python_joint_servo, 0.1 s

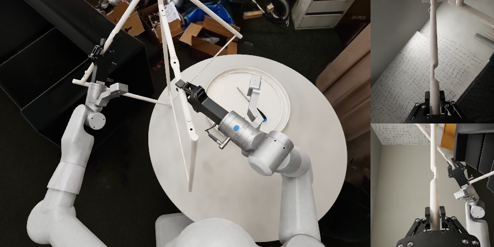R joints 69 22 -28 -123 142 -27 -73, 437 22 611, 76 65 -6, -1 -7 -100, 16. L joints -67 44 66 -66 -15 -20 22, 704 249 494, 82 -32 48, 16 -68 -71, 16. Camera 128 49 1113, 39 -4 -92, -11 -99 0
right.servo_j([1.205, 0.381, -0.489, -2.155, 2.470, -0.469, -1.269])
right.gripper.move(0.016)
left.servo_j([-1.169, 0.769, 1.148, -1.153, -0.257, -0.343, 0.386])
left.gripper.move(0.016)

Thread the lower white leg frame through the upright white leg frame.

right.servo_j([1.217, 0.379, -0.482, -2.096, 2.511, -0.398, -1.267])
right.gripper.move(0.000)
left.servo_j([-1.178, 0.746, 1.148, -1.076, -0.259, -0.441, 0.357])
left.gripper.move(0.000)
